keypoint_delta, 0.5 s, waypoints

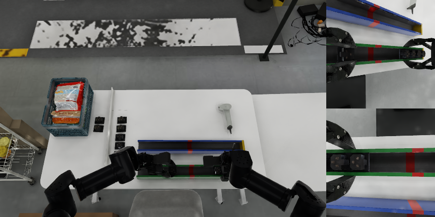R 286 1316 291, 0 100 0, 0 0 100, 62. L 34 1281 290, 62 78 0, 0 0 -100, 32. Camera 1362, -1 90 45, 100 1 0

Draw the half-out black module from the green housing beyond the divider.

R501499500499501541500500460 L430502500500500532500500468
